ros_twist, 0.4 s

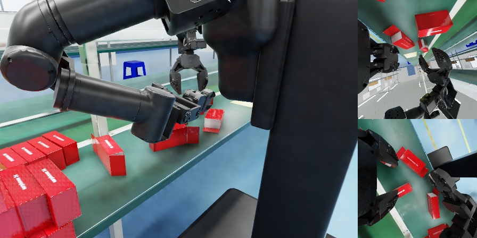R 270 -134 108, -25 15 -96, 46 89 2, 82. L 147 -88 129, 16 -98 -15, -21 -18 96, 0. Camera -286 584 375, 60 -70 -38, -76 -65 1

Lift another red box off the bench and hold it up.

right_twist: {linear: {x: -0.073, y: -0.093, z: -0.002}, angular: {x: 0.05, y: 0.06, z: -0.71}}
right_gripper: {position: 0.082}
left_twist: {linear: {x: 0.000, y: 0.000, z: 0.000}, angular: {x: 0.00, y: 0.00, z: 0.00}}
left_gripper: {position: 0.000}
